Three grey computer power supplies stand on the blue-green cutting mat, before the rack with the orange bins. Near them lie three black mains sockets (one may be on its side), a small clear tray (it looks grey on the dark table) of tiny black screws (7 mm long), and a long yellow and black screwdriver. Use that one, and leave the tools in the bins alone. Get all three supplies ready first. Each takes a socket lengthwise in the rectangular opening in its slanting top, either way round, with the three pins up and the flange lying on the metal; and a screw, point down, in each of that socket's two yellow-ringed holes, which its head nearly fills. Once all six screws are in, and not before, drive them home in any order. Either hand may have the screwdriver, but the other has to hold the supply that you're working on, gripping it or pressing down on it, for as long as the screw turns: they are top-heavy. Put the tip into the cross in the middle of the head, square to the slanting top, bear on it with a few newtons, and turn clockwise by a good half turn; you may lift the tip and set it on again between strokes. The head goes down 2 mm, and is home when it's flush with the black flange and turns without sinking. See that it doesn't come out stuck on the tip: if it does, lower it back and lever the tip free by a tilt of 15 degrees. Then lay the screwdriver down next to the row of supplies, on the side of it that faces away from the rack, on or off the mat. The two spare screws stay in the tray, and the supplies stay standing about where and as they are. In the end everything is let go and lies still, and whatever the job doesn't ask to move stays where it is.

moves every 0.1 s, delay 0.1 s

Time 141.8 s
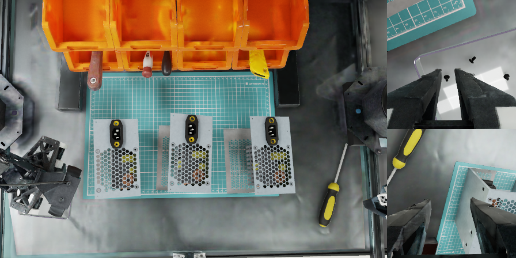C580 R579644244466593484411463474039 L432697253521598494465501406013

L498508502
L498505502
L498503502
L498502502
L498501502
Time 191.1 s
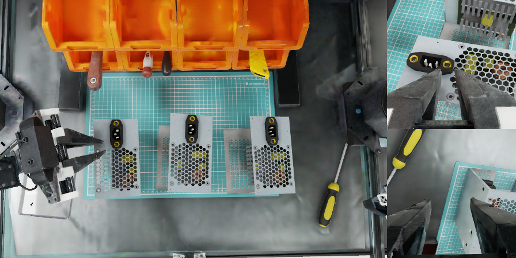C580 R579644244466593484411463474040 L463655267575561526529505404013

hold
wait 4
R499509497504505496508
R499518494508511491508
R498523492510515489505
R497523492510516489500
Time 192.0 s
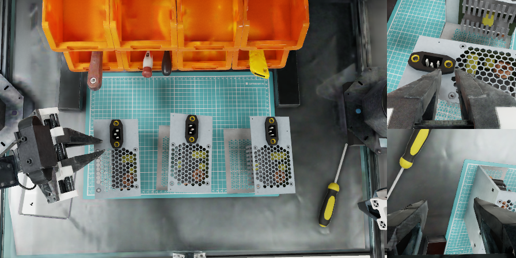C580 R579649242471595493407470478047 L463655268575561526529505404013

R497523493511517489500
R498523494511517490500
R498524495512517490500
R499524495512517491500
R499525496512517491500
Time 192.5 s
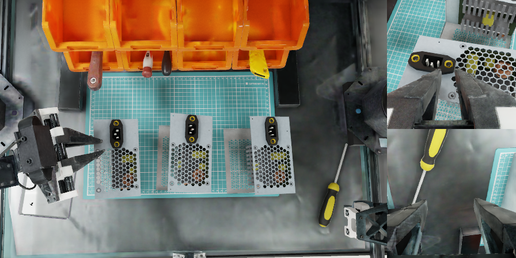C580 R579661240488598517401488498047 L463655268575561526529505404013

R500525497512517492500
R500525498513516492500
R501525499513516493500
R501526499512515493500
R501525500511513495500
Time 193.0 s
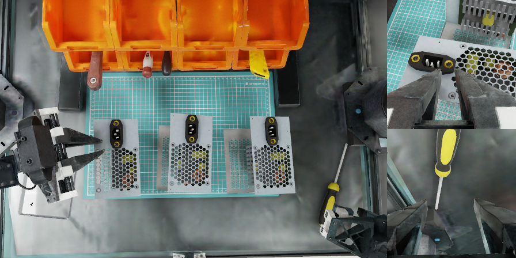C580 R580674238508592539403499522047 L463655268575561526529505404013

R501520501509511496500
R500516501505507498500
R499513500502504499500
R499510500
R499508500
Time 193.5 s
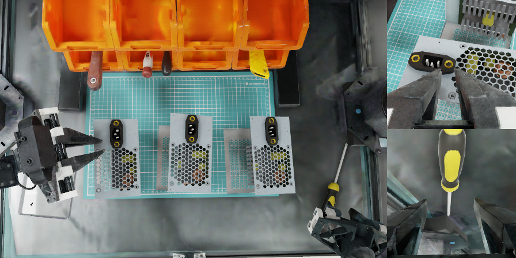C580 R580683238515587547405500531047 L463655268575561526529505404013

R499506502500502500500
R500505503
R500505503
R501506504501502499500
R501504504
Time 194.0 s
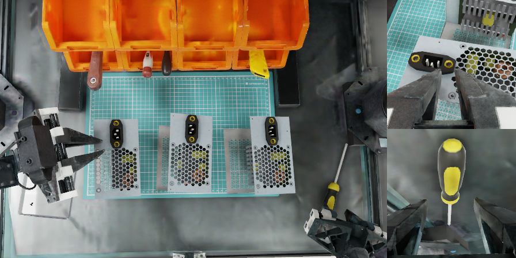C580 R580687238515587546405500532047 L463655268575561526529505404013

R501501504
R500499504
R500498504
R500497504
R501497503
R501497503
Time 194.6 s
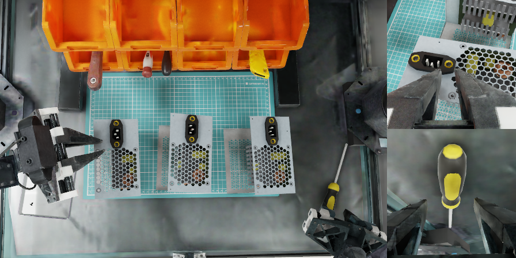C580 R580688238516587547405500533047 L463655268575561526529505404013

R500497502
R500497501
R499498501
hold
hold
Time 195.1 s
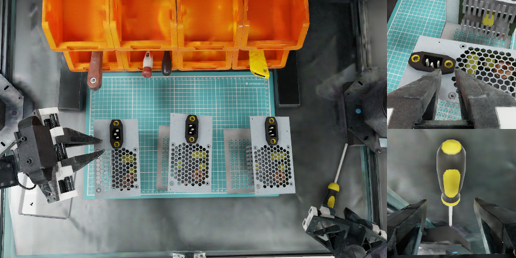C580 R580687239517587547406500533047 L463655268575561526529505404013

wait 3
R501508502
R502514504
R502514503
R502515504
R502515503
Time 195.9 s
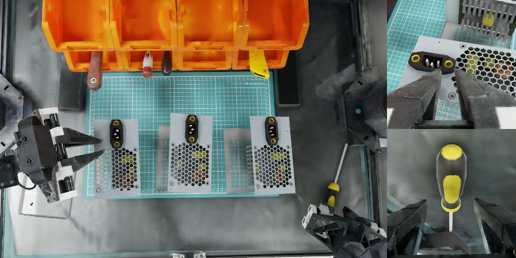C580 R581690239516588546406500533047 L463655268575561526529505404013

R501515503
R501511502
R501510502
R501511502
R501513502
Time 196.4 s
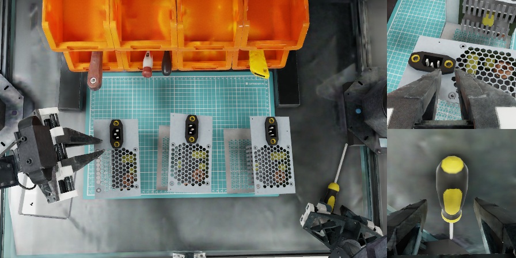C580 R581694240516588545406500533047 L463655268575561526529505404013

R501513502
R501510502
R501506502
R501505502
R501505502
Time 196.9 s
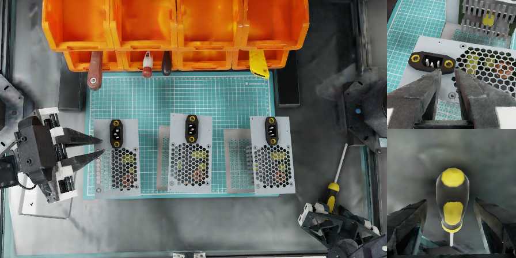C580 R581696239516588545406500533047 L463655268575561526529505404013

R501504502
R500504502
R501503501
R501502501
hold
hold
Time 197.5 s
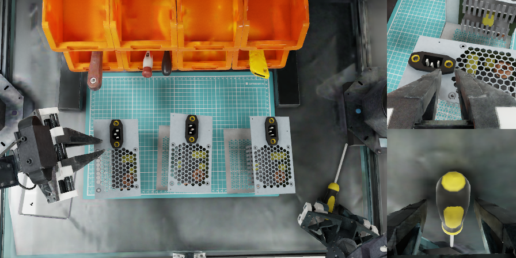C580 R581697240517587546406500533047 L463655268575561526529505404013

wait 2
R500500500500500500460
R500500500500500500460
R500500500500500500466
R500500500500500500476
R500500500500500500476
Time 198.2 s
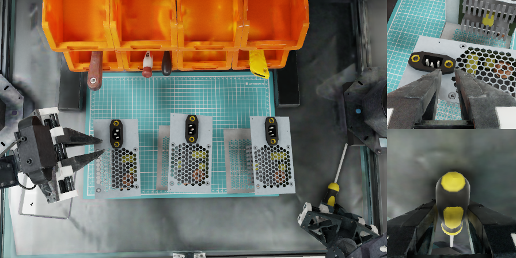C580 R581697240517587546406500533025 L463655268575561526529505404013

R500500500500500500476
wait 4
R499480499 L502490501505498496521
R498461498499501499490 L504479501510496491521
R492451495495502497490 L511476500510497487513
R486451491492503495490 L518478498509498486500
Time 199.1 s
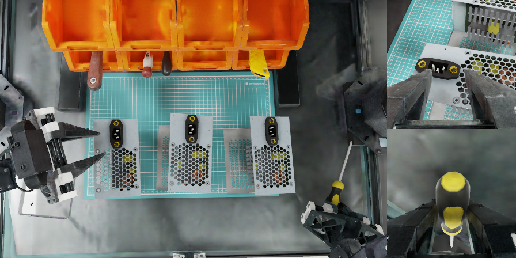C580 R581691241518586548406501534025 L463651268578555532532510406032

R482454490490504494490 L522481499508498486500
R480455491488504493490 L525480498508499485500
R479455491486504493490 L527478497507500485500
R478457492486504493490 L528477497507500485500
R477456494485503494490 L529478498507500485500
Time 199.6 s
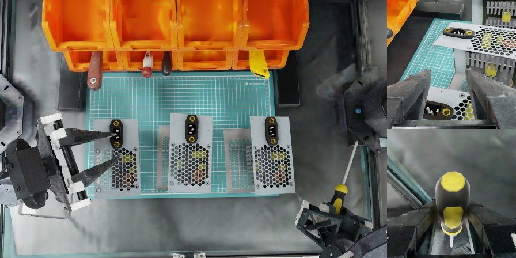C580 R575674239531588536409517538025 L473643267586534538535515407033

R478455495484502494490 L530478497507501485500
R478453497483502495490 L530478496506501486500
R485465497488501497490 L521483498504500490500
R486465499488500498490 L521483498504501490500
R486461500485499498490 L524482496505502488500
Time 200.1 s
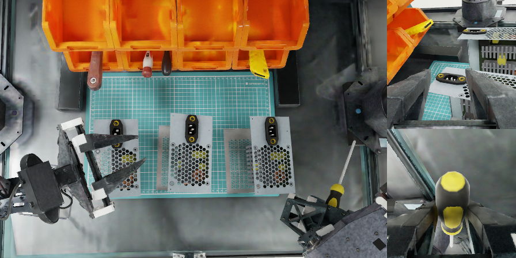C580 R567659240541589519413533536025 L484636265592513538535517408033

R483454502483499498490 L529480495505503486500
R486464502487500500490 L521485497504502490500
R487464502486499501490 L522485495504503490500
R487460503483497501490 L526483493505505487500
R486458504482497501490 L528483493505505487500
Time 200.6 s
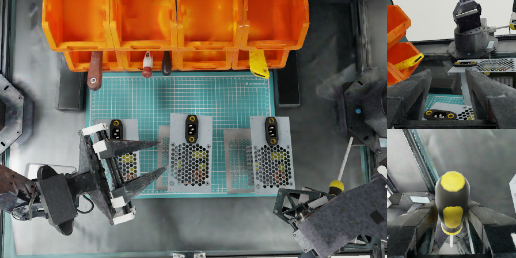C580 R561646242545589503414542528025 L495631261595496532532519407033

R485457507481497502490 L532489492505506487500
R485457507479495503490 L536493490505507487500
R488465505483496504490 L529495493504505490500
R487466506482495505490 L527504498502502494500
R487465505480493506490 L528512501500501496500
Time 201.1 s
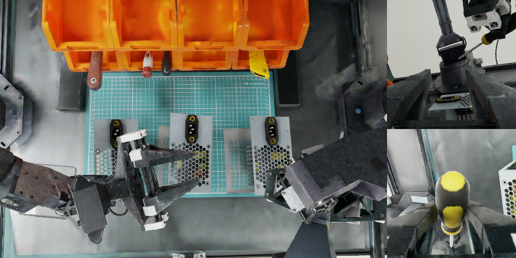C580 R555634246545588484413547513025 L508631256596481522526523406033

R490471504484495506490 L520510504499500497500
R488472505483496507490 L510501505499499497500
R486471504480494509490 L503493505499499497500
R482469505478493511490 L501491504499499497500
R481470506477494513490 L501491504498499497500
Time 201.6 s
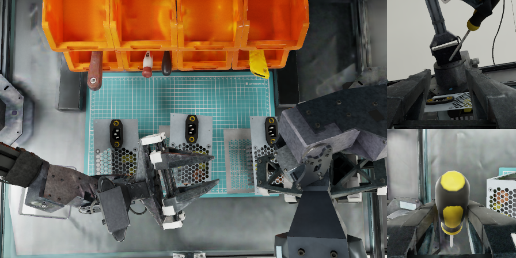C580 R550627248541585468409542496025 L513635256596480521525524406033

R480472505478494514490 L501492504498498497500
R479474504478494515490 L500493504
R478474505479494516490 L500496503
R477475506480494517490 L500497502
R477475507481495518490 L500497502
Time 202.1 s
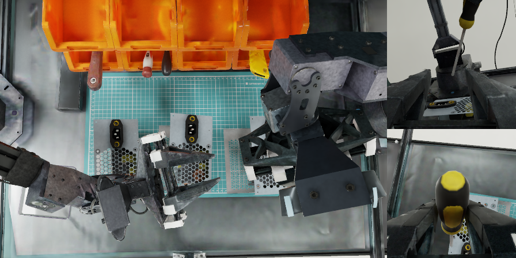C580 R541619251530579447405522478025 L513634257595478522527522406033

R477475507482496518490 L499497500
R474480508483496518490 L499498500
R472485508485497516490 L500497500
R476489506489498513490
R481495502493499508490 L500497499
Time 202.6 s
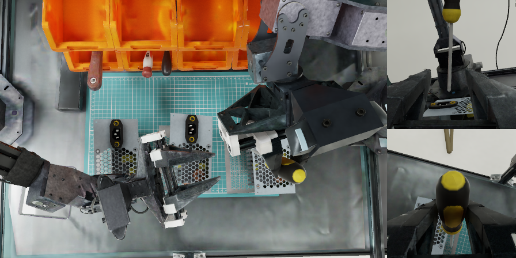C580 R531614256517571431405494471025 L513634257595478522527522406033

R485498499496499505490
R487499498497499504490
R489498497497500504490
R490498498497500503490
R491497498497499503490
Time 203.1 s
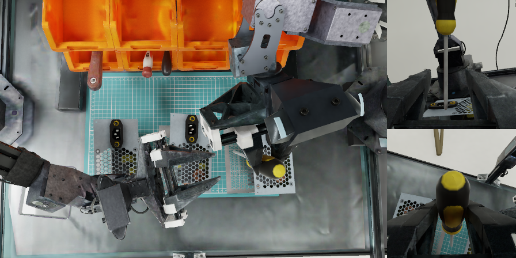C580 R526616256515569429405490471025 L513634257595478522527522406033

R491497498498499503490
R491497498498500503490
R493496498498500504490
R495494498498499504490
R496493499498499503490
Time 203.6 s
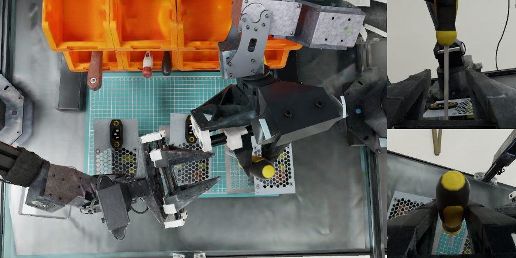C580 R523618256514569429405490471025 L513633257595478522527522406033

R498492499498499503490
R497492499498500503490
R498492499498500503490
R498493499498500503490
R499494499
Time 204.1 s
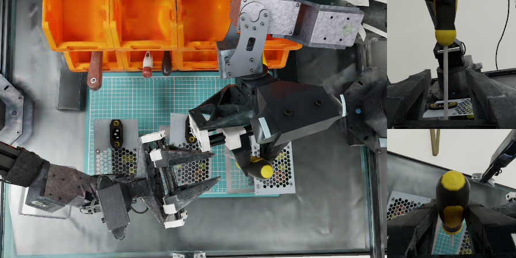C580 R523617256514568428405488470025 L513633257595478522527522406033

R500496499
R501498500
hold
hold
hold
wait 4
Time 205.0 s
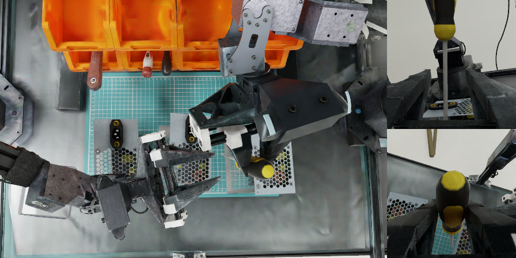C580 R522616256513568428405486470025 L513633257595478522527522406033

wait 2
L506499502
L512496503
L511497504
L512501504
L512503504
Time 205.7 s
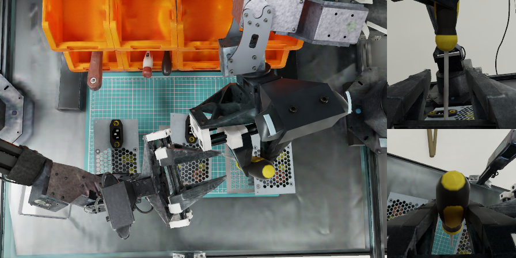C580 R523616256513568428405486470025 L516631258595477522527520406033

L513504504
L510507503
L509507503
L509507502
L510507503
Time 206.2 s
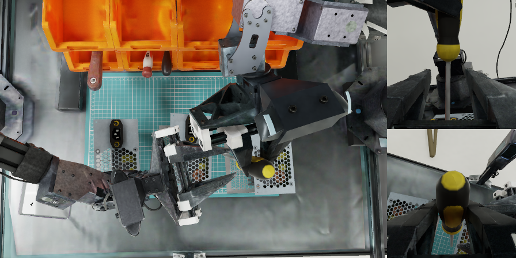C580 R523616256513568428405486470025 L519629259595477522527520406033

L511507504
L509507503
L507507503
L504507502
L503508501
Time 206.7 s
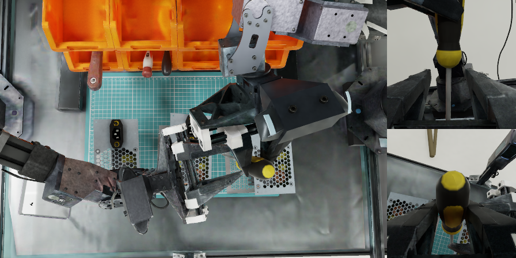C580 R523616256513568428405486470025 L522628260595477522527520406033

L503508501
L503508501
L503509502
L502506502
L501503501
hold
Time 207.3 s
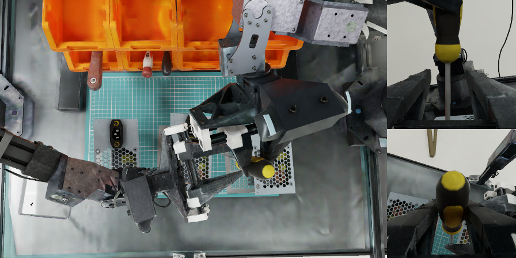C580 R523616256513568428405486470025 L522630260595478523527521406033

hold
hold
hold
L500500500500500501467
L500500500500500501467
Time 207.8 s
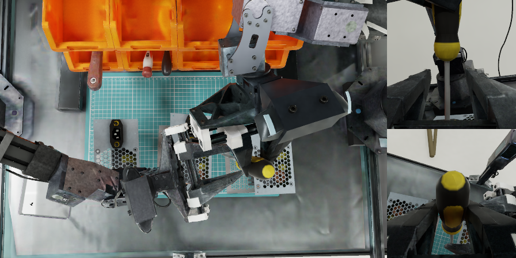C580 R523616256513568428405486470025 L522631260595478522527522406020

L500499500500500500480
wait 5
L500498500
hold
R499499500500500500532
R499500500500500499532
R499500500500500500527
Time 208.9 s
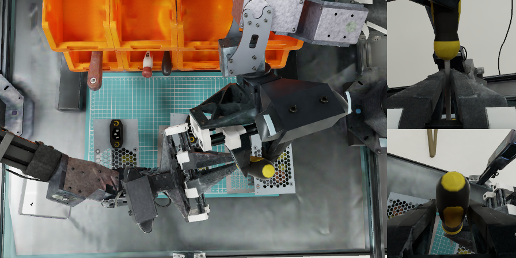C580 R523616256513568428405486470048 L523631260595479522527522406003

R499500500500500500508
hold
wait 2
R500501500507501502500
R500502500514502504500
R500501499519502506500
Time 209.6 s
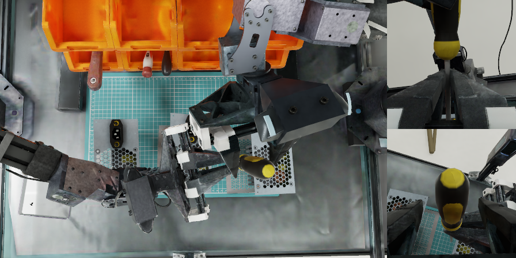C580 R522617257511573433405487471055 L523631260595479522527522406003

R503497496520501507500
R503496497520502508500
R502496499520502508500
R501496499520502508500
R501496499520502507500
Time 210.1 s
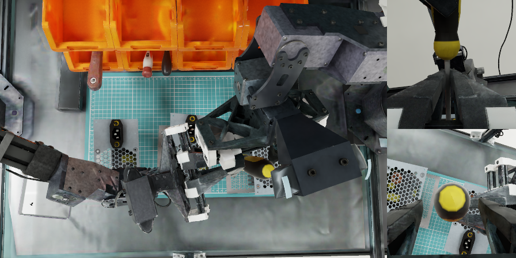C580 R522617257501590457405488470055 L523631260595479522527522406003

R501496499520502508500
R502496500521502508500
R501495500521502508500
R501495500520502508500
R501496500520503508500
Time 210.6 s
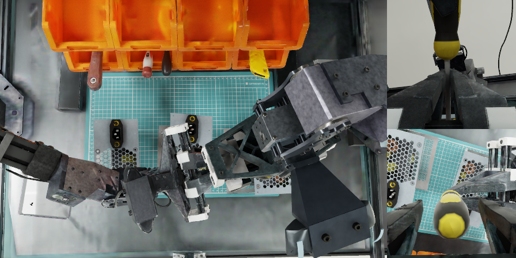C580 R522617257491599486405487470055 L523631260595479522527522406003

R501497500521503507500
R501497500521502508500
R500499501521502507500
R498503501514501505500
R498508501508501502500
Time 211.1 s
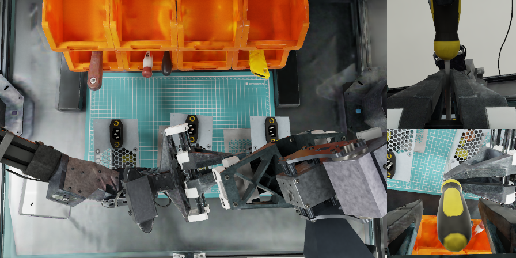C580 R522615257482598511406486470055 L523631260595479522527522406003

R497511503505501501500
R498512503504500500500
R499510501503500500500
R500506500
R500504500
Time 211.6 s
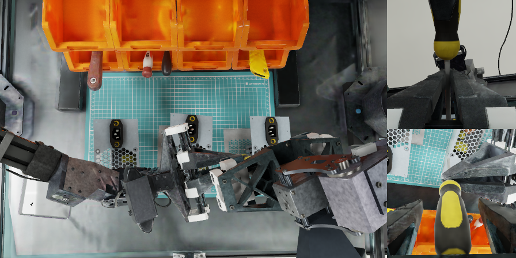C580 R521618258481597516406486470055 L523631260595478522527522406003

R501503500
R501503500
R501502500
hold
hold
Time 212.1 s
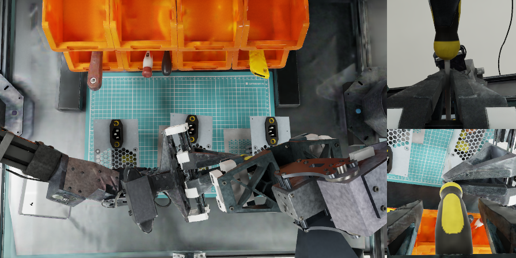C580 R522619258481597517406487470055 L523631260595478522527522406003

hold
hold
R500499500500500500460
R500500500500500500460
R500500500500500500460
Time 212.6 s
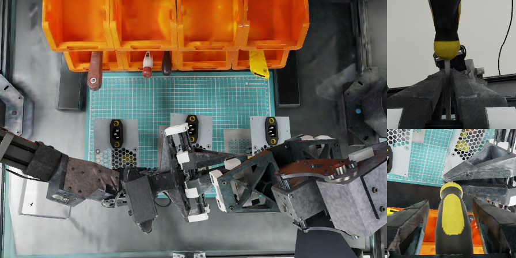C580 R522619258481597518406487470025 L523631260595478522527522406003

R500500500500500500475
R500499500500500500475
R500500500500500500475
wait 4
L500500500500500500532
L499501500500500500532
L499499500499500500523
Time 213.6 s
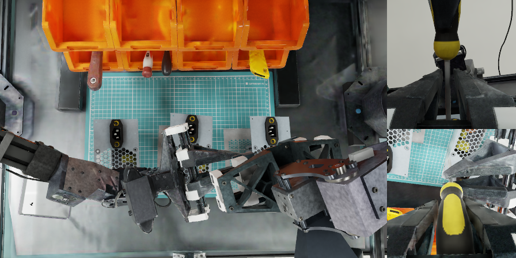C580 R522619258481597518406487470025 L523630260595478522527522406028

L500500500500500501505
hold
hold
hold
hold
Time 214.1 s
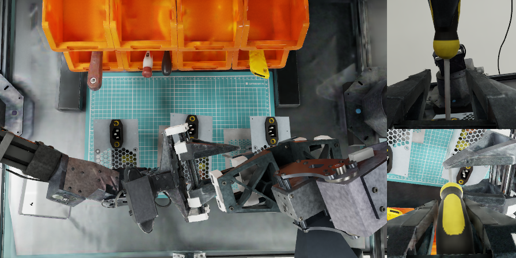C580 R522619258481597518406487470025 L523631260595479522527522406033

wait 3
L488502498
L476505494
L467509492
L464511491
L475510494
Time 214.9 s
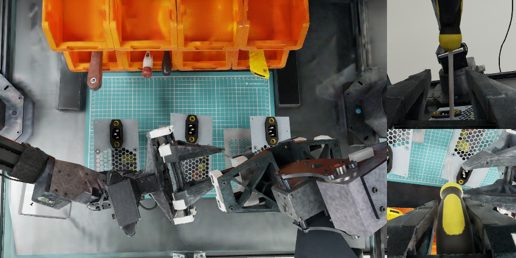C580 R522619258481597518406487470025 L514631258595478523528522406033

L488508498
R496489509500499500490 L496506500
R492478519 L498506501
R491477519500498500490 L498505500
R504482519499492500490 L498506500
